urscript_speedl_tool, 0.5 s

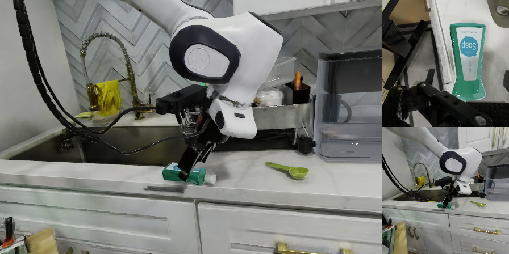R -26 272 496, -44 86 24, 49 0 87, 87. Camera 306, -4 32 95, 99 11 0

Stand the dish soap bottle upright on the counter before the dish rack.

speedl(in_tool([-0.001, 0.000, 0.023, 0.00, 0.00, 0.00]), a=5)
rq_move(0)
